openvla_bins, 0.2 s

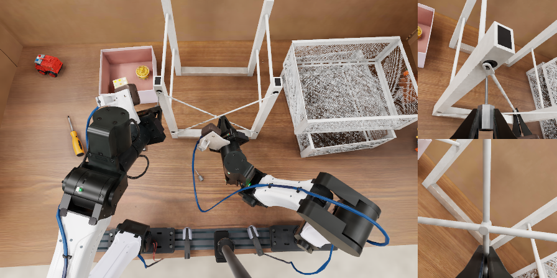R 43 -59 781, -16 -90 41, 68 -40 -61, 4. L -123 -64 610, 26 -60 76, 88 -18 -44, 12. Camera 893, 0 -34 -94

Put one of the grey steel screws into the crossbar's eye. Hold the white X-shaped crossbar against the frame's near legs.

128 128 127 128 128 128 0 128 127 128 128 128 128 0
